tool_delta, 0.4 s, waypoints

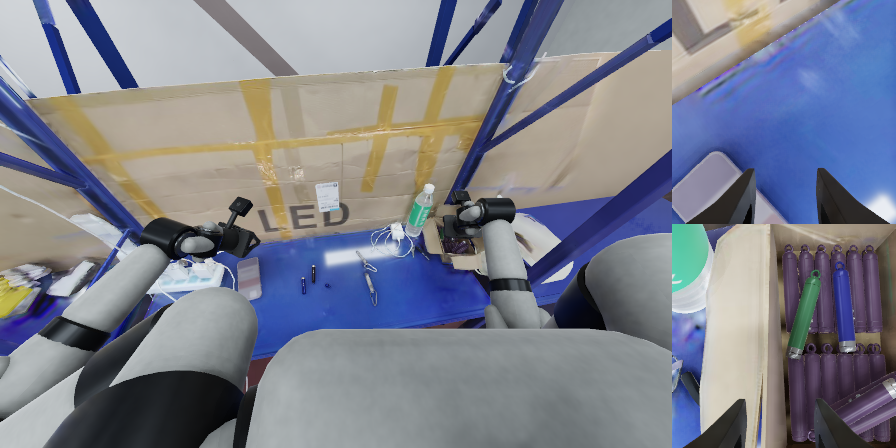R 378 530 477, 8 84 53, 100 -4 -9, 30. L -245 477 395, 28 77 58, 91 -1 -42, 26. Base. Camera 652, 0 72 70, 100 1 0

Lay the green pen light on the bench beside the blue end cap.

R513523553502487493494 L500500500500500500499 B500500500
